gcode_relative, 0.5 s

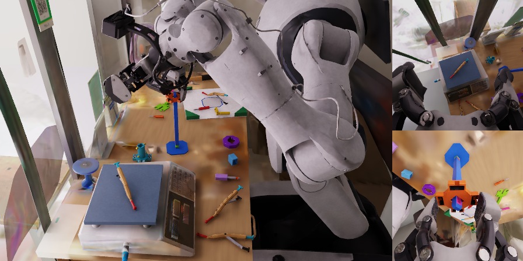R 393 -20 237, 1 -1 -100, 83 -55 2, 66. L 455 348 478, 78 -20 -60, -25 -97 0, 120. Camera 245 1013 825, 6 -81 -58, -100 -7 0

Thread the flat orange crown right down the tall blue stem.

T1 G91 G1 X0.2 Y-0.3 Z-10.3 A0.0 B0.0 C0.0 S52.3
